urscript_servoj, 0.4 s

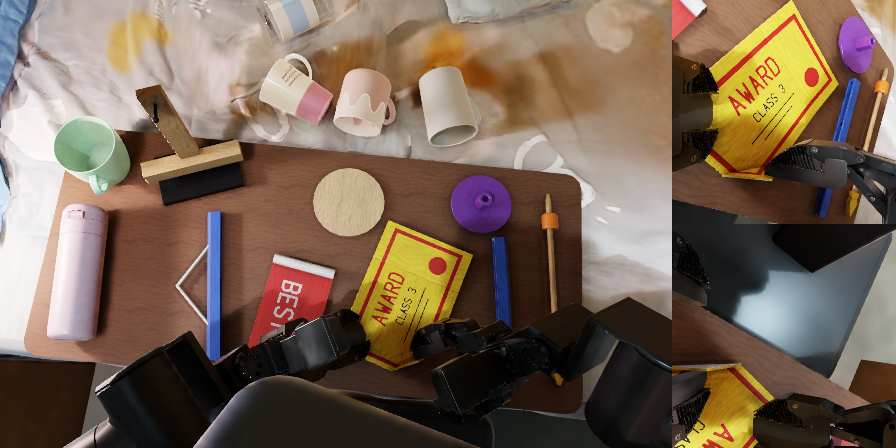R joints -25 -64 71 -131 9 24 53, 170 -106 98, -23 44 -87, 88 48 1, 59. L joints 17 37 -39 -134 -1 48 -17, 224 -1 87, 33 -61 -72, -88 -47 0, 0. Camera 164 24 925, 26 3 -97, 10 -99 0
servoj([-0.4402, -1.1183, 1.2464, -2.2893, 0.1624, 0.4204, 0.9305]) # right
rq_move(73) # right
servoj([0.3001, 0.6455, -0.6794, -2.3376, -0.0143, 0.8401, -0.2929]) # left
rq_move(255) # left

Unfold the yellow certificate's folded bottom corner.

servoj([-0.4211, -1.1325, 1.2579, -2.2762, 0.1663, 0.3959, 0.9097]) # right
rq_move(77) # right
servoj([0.3000, 0.6464, -0.6798, -2.3326, -0.0144, 0.8505, -0.2939]) # left
